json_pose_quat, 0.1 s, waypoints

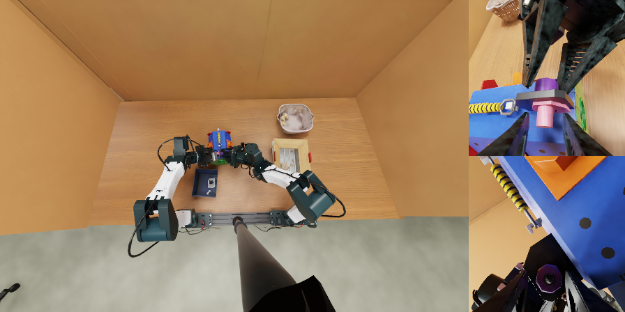R 315 82 141, 39 87 -31, -57 -5 -82, 35. L 313 123 140, 33 -77 -54, -91 -11 -41, 29. Camera 19 35 896, 35 -1 -94, -2 -100 0
{"right": {"position": [0.315, 0.082, 0.141], "rotation": [0.585, -0.722, 0.367, 0.029], "gripper": 0.035}, "left": {"position": [0.313, 0.123, 0.140], "rotation": [0.154, 0.590, -0.650, 0.453], "gripper": 0.029}}

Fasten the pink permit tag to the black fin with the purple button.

{"right": {"position": [0.319, 0.047, 0.147], "rotation": [0.584, -0.723, 0.367, 0.025], "gripper": 0.036}, "left": {"position": [0.310, 0.158, 0.152], "rotation": [0.154, 0.588, -0.652, 0.453], "gripper": 0.030}}
